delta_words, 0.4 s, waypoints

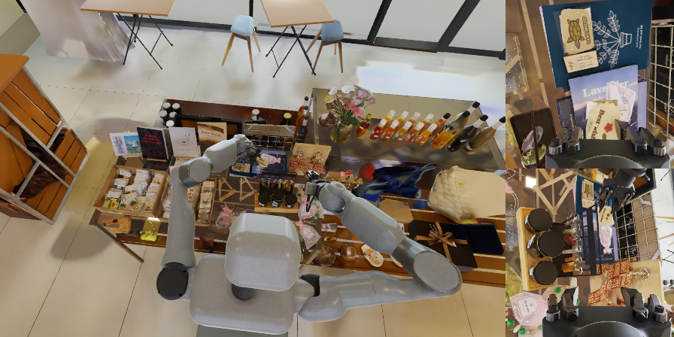R 265 1066 605, -12 77 63, 14 -61 78, 63. L 68 1261 838, 32 90 29, 19 -36 91, 41. Camera 1395, 2 85 53, 100 -3 0

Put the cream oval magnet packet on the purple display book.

R right 3 up 1 away 1 tipaway 0 close 1 L right 31 down 42 away 13 tipaway 0 close 7
